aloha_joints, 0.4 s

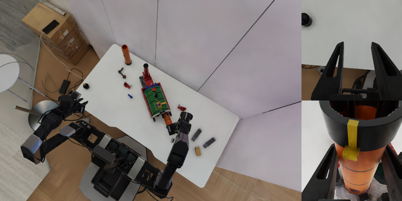R joints 11 131 -85 41 22 143, 362 -196 85, -3 36 -93, -75 60 26, 48. L joints 5 56 -44 35 -1 0, 184 343 270, 67 5 -74, 7 -100 -1, 34. Camera 165 -159 1323, 22 14 -97, 53 -85 0
[0.088, 0.978, -0.770, 0.618, -0.011, 0.004, 0.35, 0.192, 2.293, -1.479, 0.722, 0.378, 2.489, 0.49]

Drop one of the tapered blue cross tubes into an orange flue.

[0.088, 0.978, -0.770, 0.618, -0.011, 0.004, 0.36, 0.212, 2.320, -1.538, 0.746, 0.376, 2.509, 0.03]
